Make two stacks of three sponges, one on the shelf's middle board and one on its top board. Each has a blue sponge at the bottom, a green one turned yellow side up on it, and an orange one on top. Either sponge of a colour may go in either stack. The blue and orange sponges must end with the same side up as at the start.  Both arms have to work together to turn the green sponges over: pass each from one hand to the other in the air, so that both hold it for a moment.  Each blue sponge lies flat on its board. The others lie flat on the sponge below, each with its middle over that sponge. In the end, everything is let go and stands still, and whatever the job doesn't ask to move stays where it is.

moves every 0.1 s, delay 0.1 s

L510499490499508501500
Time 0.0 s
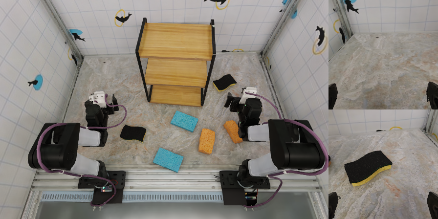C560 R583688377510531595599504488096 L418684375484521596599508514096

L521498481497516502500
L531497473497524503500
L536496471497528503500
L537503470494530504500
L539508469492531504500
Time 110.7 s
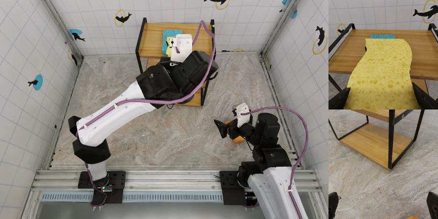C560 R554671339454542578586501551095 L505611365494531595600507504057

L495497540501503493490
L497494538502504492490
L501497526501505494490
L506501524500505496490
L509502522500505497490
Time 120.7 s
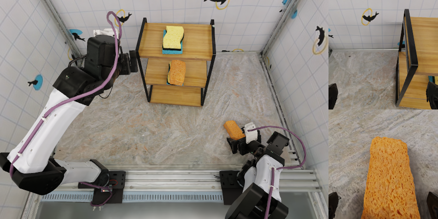C560 R576707331468561572592504538095 L457612369499543590600501500095

R506502506503501497500
R506499506503501497500
R506499505502501497500
R505499504502501497500
R504500504
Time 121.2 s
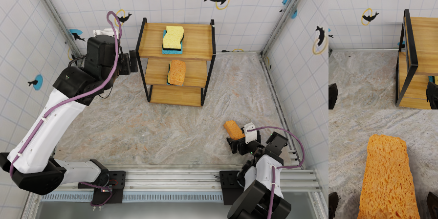C560 R576707332469560574593501538095 L457612369499543590600501500095

R503500503
R503500502
R502499501
hold
hold
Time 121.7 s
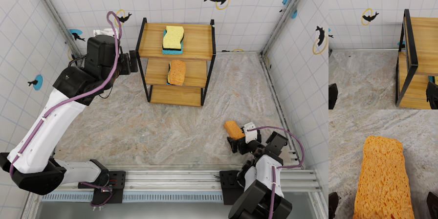C560 R577708332470560574593500538095 L457612369499543590600501500095

hold
R500500500500500500460
R500499500500500500460
R500499500500500500460
R500500500500500500460
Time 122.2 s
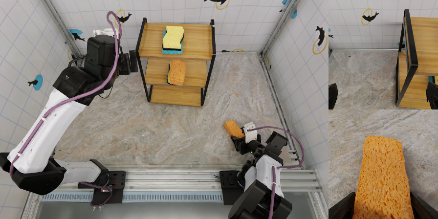C560 R577708332470560574593500537044 L457612369499543590600501500095

R500499500500500500460
R500499500500499500460
R500499500500500500460
R500499500500499500460
R495478502499497501490
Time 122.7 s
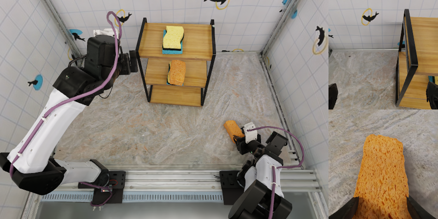C560 R577708332470560574593500537042 L457612369499543590600501500095

R491457504498495502490
R484440507498494502490
R477437506496495503490
R470447502492497506490
R471451502490499506490
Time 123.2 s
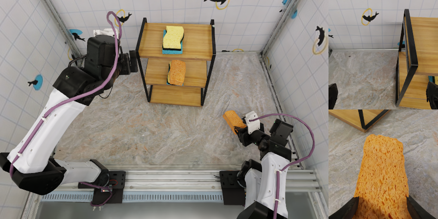C560 R568683337461558571587497550042 L457612369499543590600501500095

R473451505490502506490
R475448508491503504490
R475449511493504504490
R477449513494506503490
R477450513496507502490
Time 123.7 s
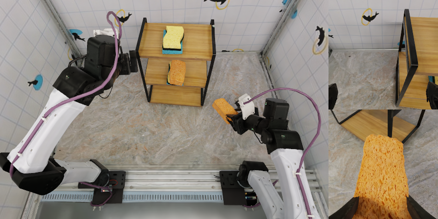C560 R555662339454560565583503556042 L457612369499543590600501500095

R477448515498508502490
R477446516500510502490
R477445517501511502490
R476444517503512502490
R477444517505513502490
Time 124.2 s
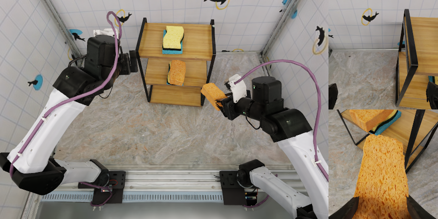C560 R539638344452558566583505556042 L457612369499543590600501500095

R477445518507514502490
R477444519508516502490
R477442520509517503490
R477440521511517503490
R477442524511518503490
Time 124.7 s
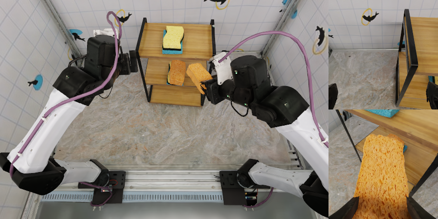C560 R523616348456550574587503550042 L457612369499543590600501500095

R477444526512518503490
R481452529511517503490
R486460530511516502490
R495474525509514501490
R499483519507511501490
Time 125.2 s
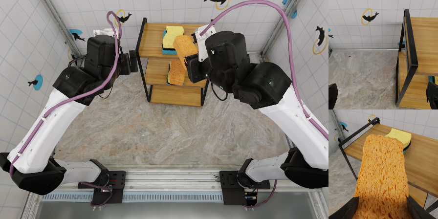C560 R514602357465541584592499539042 L457612369499543590600501500095

R501488514505508501490
R500485514506507503490
R498485514506506503490
R498486513506506503490
R498486512505505503490
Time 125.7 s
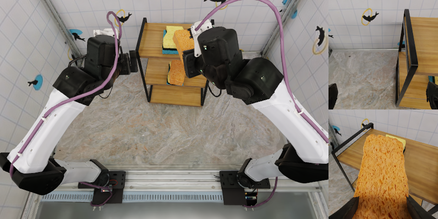C560 R513601359468540586593498536042 L457612369499543590600501500095

R499485510505504504490
R500485508505504504490
R500487507505504504490
R499487507505504503490
R500487508505504503490
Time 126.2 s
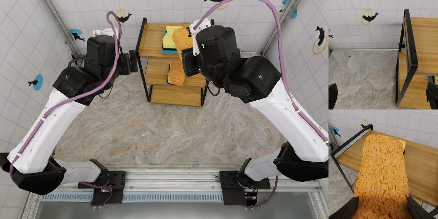C560 R513600360469539587594498534042 L457612369499543590600501500095

R500489507504503503490
R500493505503502503490
R499496503
R499498501
hold
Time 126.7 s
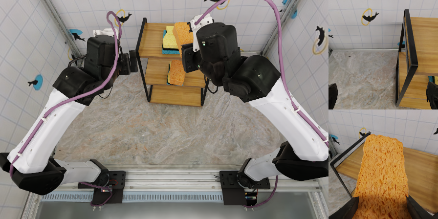C560 R513597362470534589595499532042 L457612369499543590600501500095

R499502500
R500502500
R500503500
R499503500
R499503499
R499503500
R500503500
R500502500
R495507513
R490511527
R486515538
R483516543
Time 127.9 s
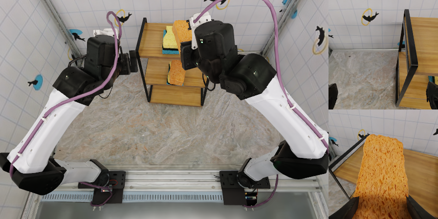C560 R511601370472536589596500530042 L457612369499543590600501500095

R482510542501497499490
R483502538502496500490
R488492525504496501490
R490489521503496501490
R491489519502497501490
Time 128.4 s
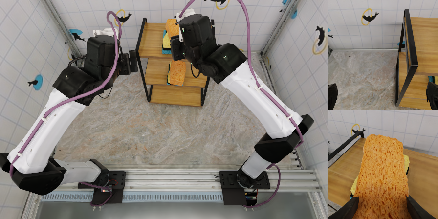C560 R506607382473538588595499530042 L457612369499543590600501500095

R492491521501497501490
R494500518499497499490
R496502510498497498490
R497505505496497497490
R499507502494497496490
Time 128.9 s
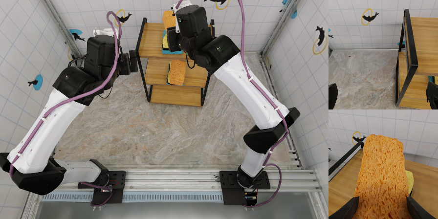C560 R503605389472536589595501530042 L457612369499543590600501500095

R500510501493497495490
R502515501491498495490
R502518501490498494490
R502518501490498495490
R502516500491498496490
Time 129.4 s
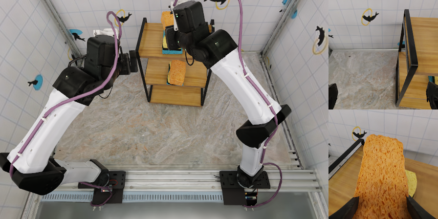C560 R502607391472543586595500531042 L457612369499543590600501500095

R503514498493499497490
R503510497495499497490
R503507497496499498490
R502506497496499498490
R502505498497498499490
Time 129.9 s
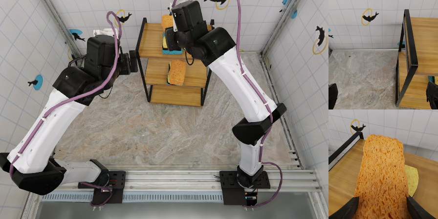C560 R503609391473546585595499531042 L457612369499543590600501500095

R502504499
R501504499
R501504499
R500503499
R500502499
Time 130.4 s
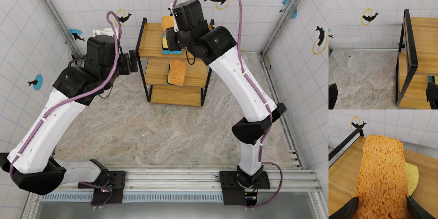C560 R503610391472548583595499532042 L457612369499543590600501500095

hold
R501498499
R501498499
R501497499
R501497499
